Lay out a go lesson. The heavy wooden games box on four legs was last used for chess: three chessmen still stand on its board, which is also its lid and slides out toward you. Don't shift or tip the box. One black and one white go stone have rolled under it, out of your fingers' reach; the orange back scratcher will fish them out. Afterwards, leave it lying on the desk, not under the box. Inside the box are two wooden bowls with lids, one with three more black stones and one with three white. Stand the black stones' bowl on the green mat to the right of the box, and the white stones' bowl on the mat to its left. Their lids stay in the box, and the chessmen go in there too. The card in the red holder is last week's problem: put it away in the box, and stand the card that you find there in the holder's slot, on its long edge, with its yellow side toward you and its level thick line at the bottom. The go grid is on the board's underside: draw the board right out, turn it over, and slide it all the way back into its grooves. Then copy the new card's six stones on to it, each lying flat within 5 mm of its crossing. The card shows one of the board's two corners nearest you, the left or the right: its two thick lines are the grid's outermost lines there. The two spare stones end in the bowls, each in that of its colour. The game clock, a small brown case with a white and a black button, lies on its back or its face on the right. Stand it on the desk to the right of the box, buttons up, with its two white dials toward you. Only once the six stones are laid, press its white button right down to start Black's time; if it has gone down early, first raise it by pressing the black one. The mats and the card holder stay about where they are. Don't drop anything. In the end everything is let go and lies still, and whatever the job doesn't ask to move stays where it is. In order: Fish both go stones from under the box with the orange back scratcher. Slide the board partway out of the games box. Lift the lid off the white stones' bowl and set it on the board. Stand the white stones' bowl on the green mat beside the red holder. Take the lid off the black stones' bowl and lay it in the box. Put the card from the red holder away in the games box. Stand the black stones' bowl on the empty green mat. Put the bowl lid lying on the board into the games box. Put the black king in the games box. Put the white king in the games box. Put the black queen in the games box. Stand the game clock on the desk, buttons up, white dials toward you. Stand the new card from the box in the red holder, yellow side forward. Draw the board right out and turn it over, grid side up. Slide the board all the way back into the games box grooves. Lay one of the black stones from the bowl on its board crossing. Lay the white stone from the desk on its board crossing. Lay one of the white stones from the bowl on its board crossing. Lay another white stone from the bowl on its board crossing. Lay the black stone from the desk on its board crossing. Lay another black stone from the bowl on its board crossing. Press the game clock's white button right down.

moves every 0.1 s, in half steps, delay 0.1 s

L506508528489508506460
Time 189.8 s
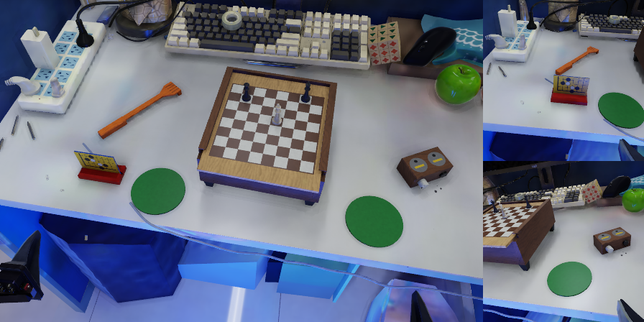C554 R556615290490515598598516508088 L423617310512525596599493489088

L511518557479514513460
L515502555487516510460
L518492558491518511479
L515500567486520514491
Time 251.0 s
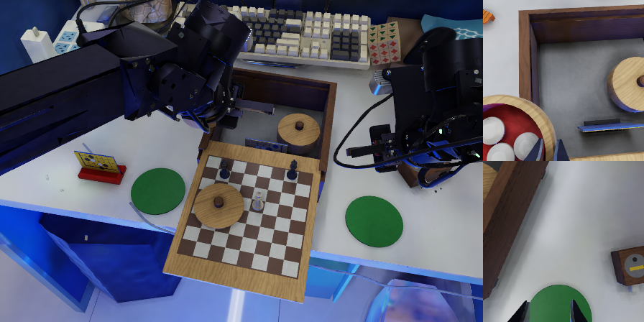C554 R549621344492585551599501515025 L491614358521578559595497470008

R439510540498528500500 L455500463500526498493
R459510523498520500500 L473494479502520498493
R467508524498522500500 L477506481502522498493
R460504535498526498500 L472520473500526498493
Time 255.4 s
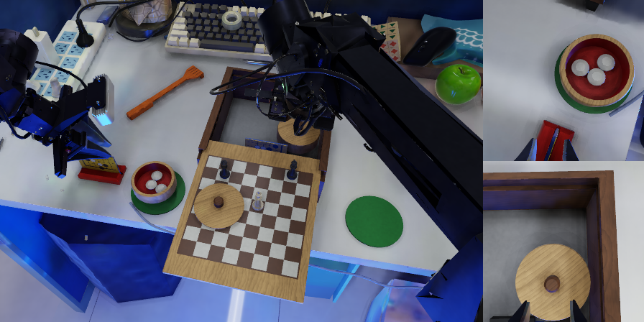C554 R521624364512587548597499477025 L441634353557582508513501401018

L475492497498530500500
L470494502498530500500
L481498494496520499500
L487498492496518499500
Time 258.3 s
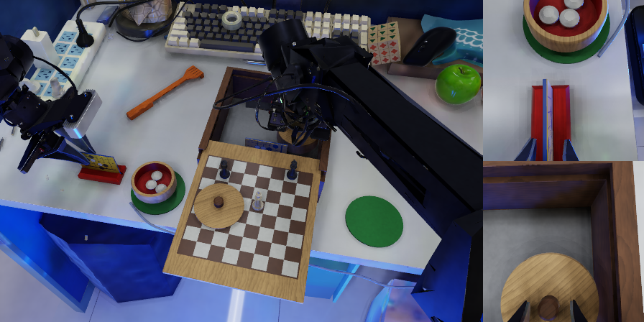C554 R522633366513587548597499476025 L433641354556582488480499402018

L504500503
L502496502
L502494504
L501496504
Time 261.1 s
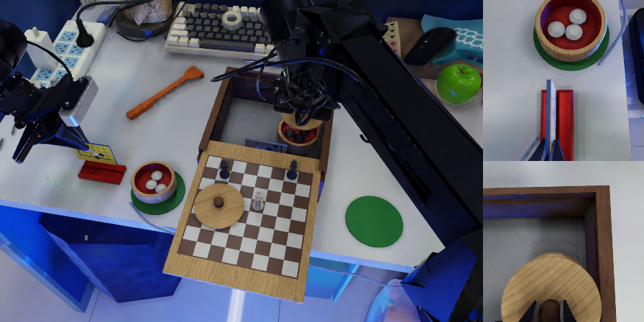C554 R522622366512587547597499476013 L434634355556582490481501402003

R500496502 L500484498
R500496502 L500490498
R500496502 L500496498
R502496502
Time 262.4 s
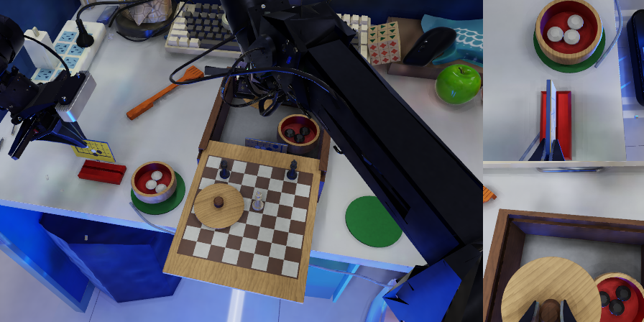C554 R504618371500579561600506493013 L434632354556582489481500402003

R480564505489484495490
R486566504487482496490
R492562501487484496490
R494568499487490496490
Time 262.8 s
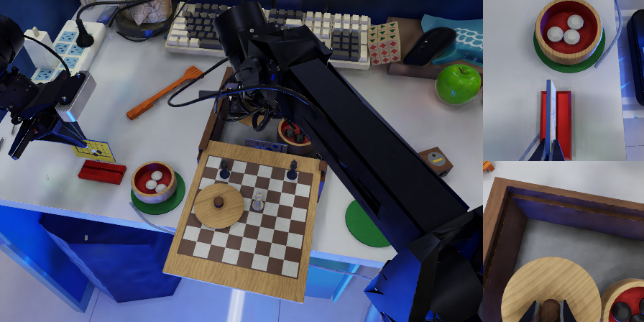C554 R502628371497583556600502501013 L434632354556582489481500402003

R498568500487494496490
R496558499490496497490
R497544494492496497490
R498522496
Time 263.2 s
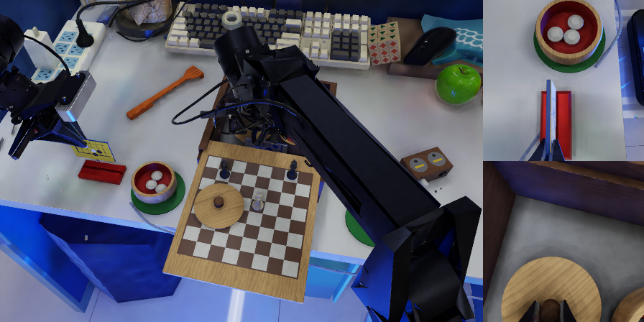C554 R502638371498586551600500504013 L434632354556582489481500402003

R498518500
R496514501
R496510501
R498508498
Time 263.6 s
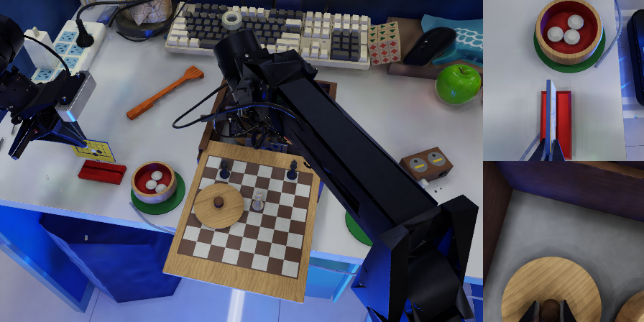C554 R502640371498586550600499504013 L434632354556582489481500402003

R498508498
R498506498498498502514
R496502501500498502512
R498502500500498502509
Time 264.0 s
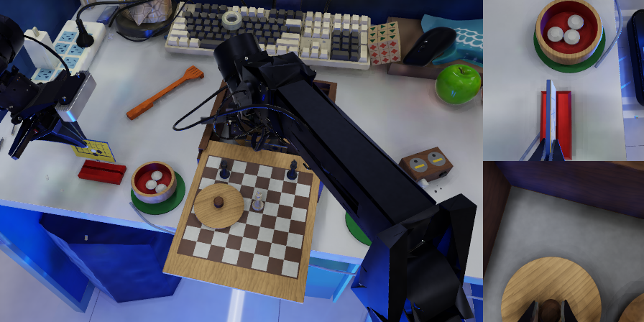C554 R501641371498586550600500505023 L434632354556582489481500402003

hold
hold
hold
R500490498
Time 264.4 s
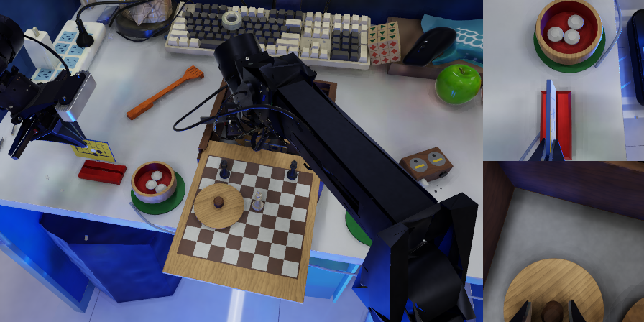C554 R501641371497586550600500505023 L434632354556582489481500402003

R500476498
R515454490
R528446480498502500500
R538454479494504499500
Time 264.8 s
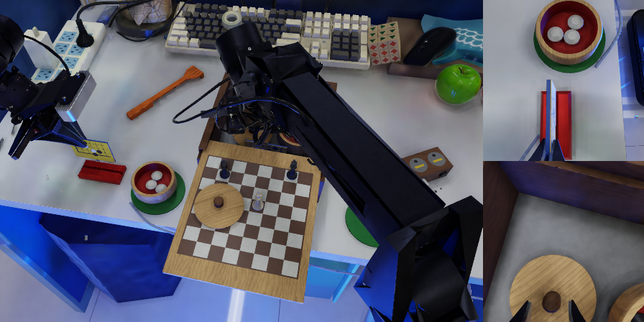C554 R504635369498587549600500505023 L434632354556582489481500402003

R534464485494504501500
R528488482492502499500
R520494483492500499500
R517490488
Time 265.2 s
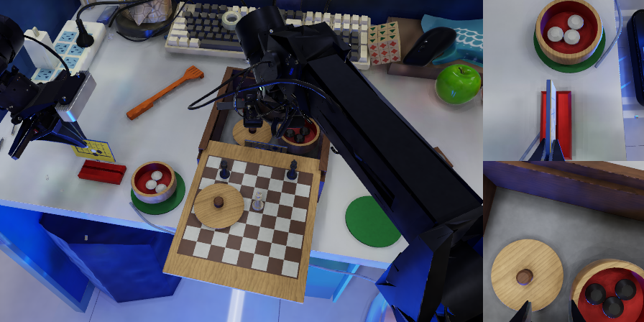C554 R509631367499589546600500503023 L434632354556582489481500402003

R513488490496500501500
R511486494
R511490493498500498500
R513494492496502499500
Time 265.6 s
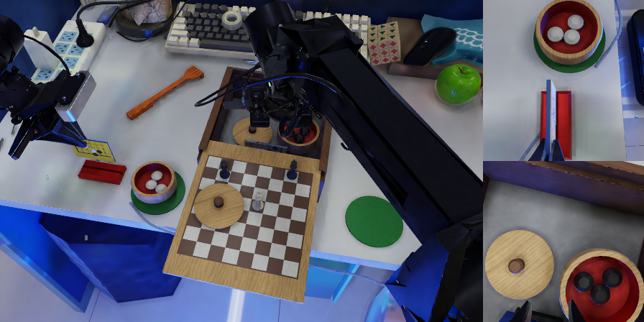C554 R512629365499590543600500503023 L434632354556582489481500402003

R509492495
R506494497
hold
hold
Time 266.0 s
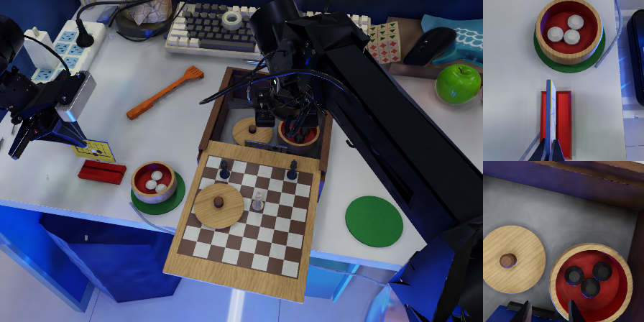C554 R513629364500591542600500502023 L434632354556582489481500402003

R498494502
R498494502
R498496500
hold
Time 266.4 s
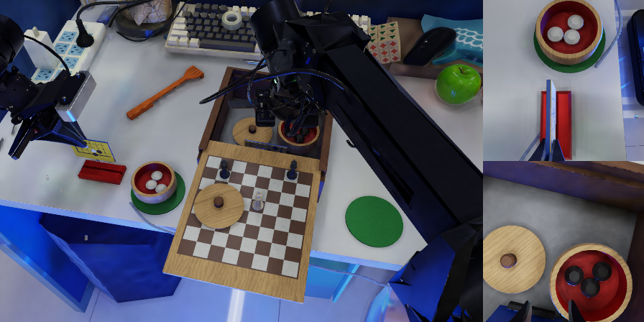C554 R513628364499591542600500502023 L434632354556582489481500402003

hold
hold
hold
R499524508500500500494
R500550514500500500494
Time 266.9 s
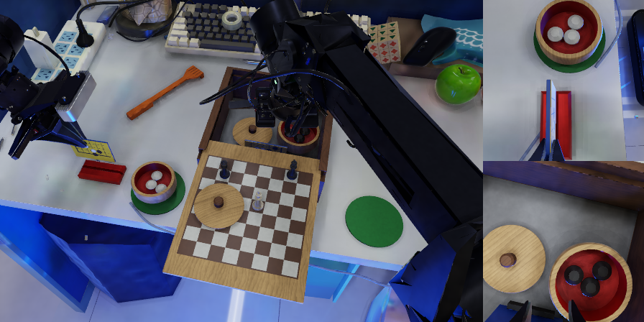C554 R513629365499591542600500502022 L434632354556582489481500402003

R500550512
R499540510
R499526508
R499524504
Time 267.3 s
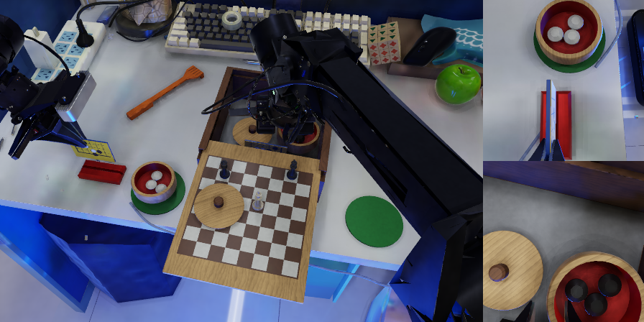C554 R513634366499590543600500502019 L434632354556582489481500402003

R500520500
R500516500
R500514500
R500514500
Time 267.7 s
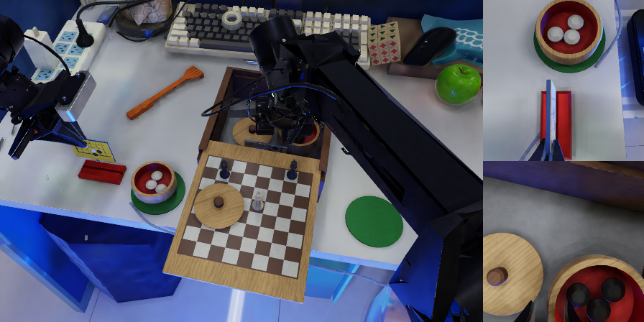C554 R513636366499590543600500502019 L434632354556582489481500402003

R500512500
R500512500
R500508500500498500482
R500504500500498500482
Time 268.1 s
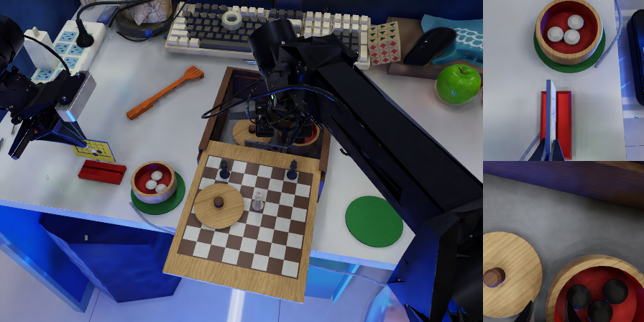C554 R513637366499591542600500502007 L434632354556582489481500402003

R500500500500500500493
R502498498500500500494
R502498498500500500494
hold
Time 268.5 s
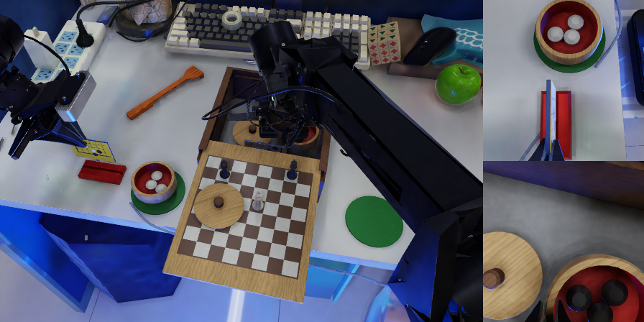C554 R513637366499590543600500503007 L434632354556582489481500402003

R502488500
R502476498
R502444500504500501494
R500426498506500501494
